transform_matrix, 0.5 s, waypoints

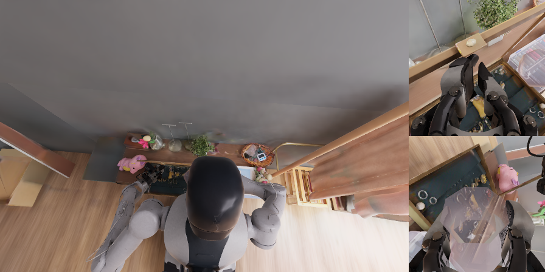R 201 124 158, -19 93 -32, 39 37 84, 63. L 296 307 241, 80 -55 -25, -57 -82 0, 0. Camera 19 18 1316, 45 3 -89, 9 -100 1
right matrix: -0.902 0.387 -0.190 0.201 -0.035 0.374 0.927 0.124 0.430 0.843 -0.324 0.158; gripper: 0.063
left matrix: 0.204 -0.569 0.797 0.296 -0.140 -0.822 -0.552 0.307 0.969 0.001 -0.248 0.241; gripper: 0.000

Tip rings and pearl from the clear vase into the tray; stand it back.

right matrix: -0.515 0.851 0.098 0.249 0.174 -0.008 0.985 0.034 0.839 0.525 -0.144 0.188; gripper: 0.023
left matrix: 0.204 -0.569 0.796 0.296 -0.140 -0.822 -0.552 0.307 0.969 0.001 -0.248 0.241
